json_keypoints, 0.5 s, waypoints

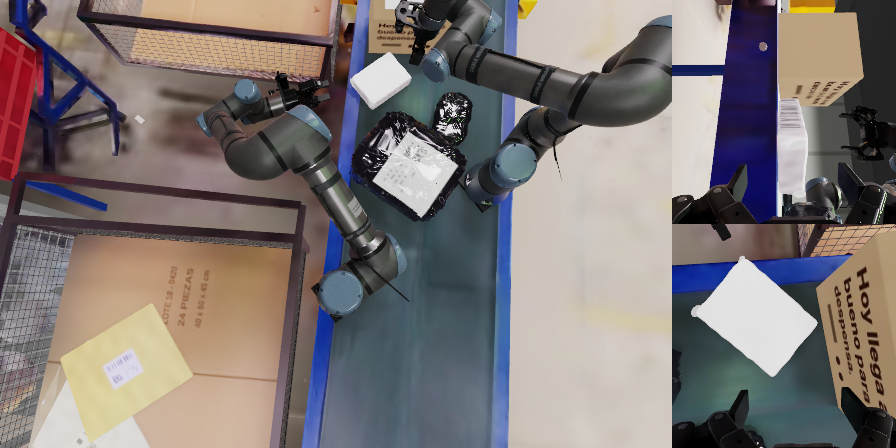R 472 -325 563, 13 0 -99, 67 -74 9, 88. L 588 -77 414, -31 -95 0, 0 0 100, 87. Camera 14 310 1662, 14 -10 -99, -59 -81 0
{"right": {"points": [456.4, -324.8, 682.2, 435.7, -285.7, 558.3, 507.8, -365.0, 568.0]}, "left": {"points": [625.3, 36.5, 413.6, 588.0, -77.4, 467.6, 587.6, -77.6, 360.2]}}

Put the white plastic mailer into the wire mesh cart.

{"right": {"points": [465.1, -325.0, 588.2, 420.5, -294.8, 468.2, 509.6, -355.1, 468.1]}, "left": {"points": [625.6, 36.5, 413.7, 588.2, -77.4, 467.8, 587.8, -77.6, 360.4]}}
